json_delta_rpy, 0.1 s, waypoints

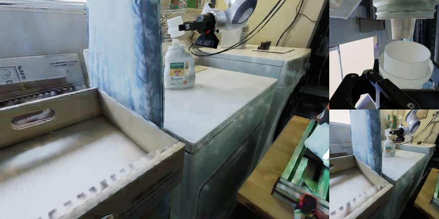R 569 127 251, 34 94 -8, -94 34 2, 73. Camera 60 645 258, 67 -59 -46, -67 -74 -2

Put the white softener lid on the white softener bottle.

{"arm": {"position": {"x": 4.2, "y": -1.6, "z": -30.9}, "rotation": {"roll": -0.1, "pitch": -0.2, "yaw": -0.5}, "grip": 0.37}}
